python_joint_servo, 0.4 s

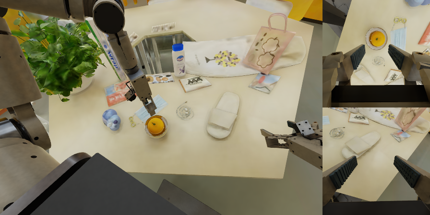R joints 37 85 113 105 -8 -31 -41, 534 -124 158, 57 42 -70, 67 -73 11, 75. L joints -76 73 54 -104 35 -62 -15, 405 278 209, 1 0 -100, 50 86 0, 50. Base. Head 32 58. Camera 210 29 624, 42 40 -81, 50 -85 -17
right.servo_j([0.642, 1.491, 1.972, 1.829, -0.146, -0.537, -0.711])
right.gripper.move(0.075)
left.servo_j([-1.323, 1.273, 0.934, -1.821, 0.618, -1.084, -0.256])
left.gripper.move(0.050)
base.move(0.000, 0.000, 0.000)
head.move(0.552, 1.021)

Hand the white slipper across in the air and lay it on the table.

right.servo_j([0.326, 1.634, 2.109, 1.692, -0.098, -0.853, -0.376])
